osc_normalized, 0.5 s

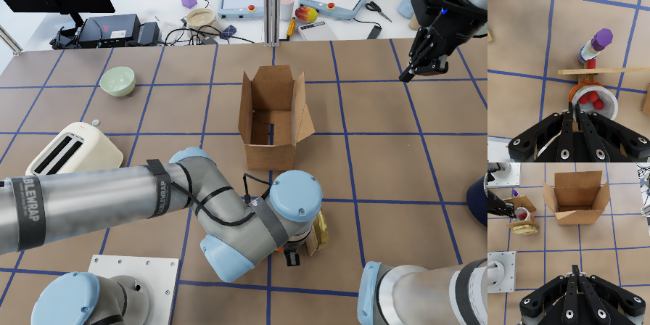R 486 -301 312, 1 26 -97, 100 -3 0, 0. L 161 -43 91, 0 -1 -100, 99 15 0, 8. Camera 1 -2 775, 49 10 -87, 6 -100 -8

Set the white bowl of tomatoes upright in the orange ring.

[0.000, 0.000, 0.000, 0.000, 0.000, 0.000, 1.00, -0.001, -0.004, -0.039, 0.000, 0.000, 0.000, 1.00]
